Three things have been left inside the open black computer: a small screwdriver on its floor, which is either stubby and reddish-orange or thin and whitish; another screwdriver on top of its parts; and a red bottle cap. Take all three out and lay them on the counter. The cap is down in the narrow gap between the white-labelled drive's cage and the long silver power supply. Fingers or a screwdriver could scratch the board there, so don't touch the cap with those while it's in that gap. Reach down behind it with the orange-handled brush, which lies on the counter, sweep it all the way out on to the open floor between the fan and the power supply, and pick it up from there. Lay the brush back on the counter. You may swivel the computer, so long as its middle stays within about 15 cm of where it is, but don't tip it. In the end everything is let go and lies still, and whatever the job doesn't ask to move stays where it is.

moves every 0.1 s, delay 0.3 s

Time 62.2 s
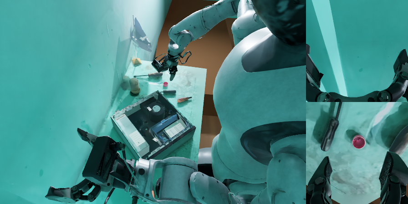C552 R522689449480597484449503586088e602587459 L453592286403484516516501599121e572656266

R498491501e502494499
Re499495500
R502500499
hold
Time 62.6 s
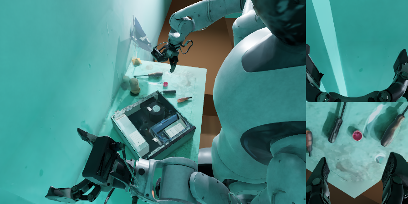C552 R521678450478596485449502586089e607585457 L453592286403484516516501599121e572656266

hold
hold
hold
hold
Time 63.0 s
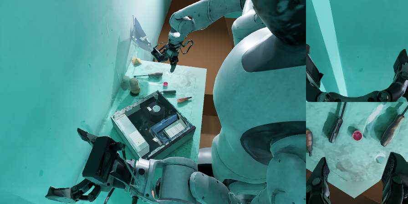C552 R521678450478596485449502586089e607584457 L453592286403484516516501599121e572656266

hold
hold
hold
hold
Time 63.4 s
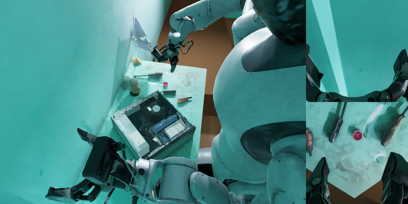C552 R521678450478596484449502586089e607584457 L453592286403484516516501599121e572656266

hold
hold
hold
hold
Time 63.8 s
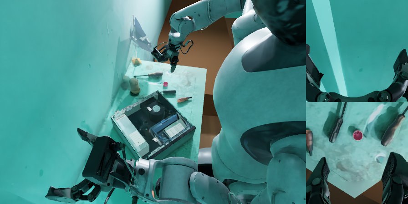C552 R521678450478596484449502586089e607584457 L453592286403484516516501599121e572656266

hold
hold
hold
hold
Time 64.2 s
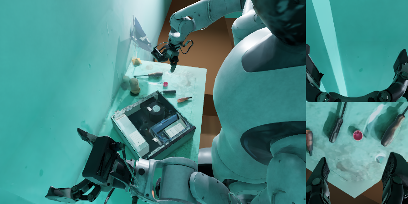C552 R521678450478596484449502586089e607584457 L453592286403484516516501599121e572656266

done
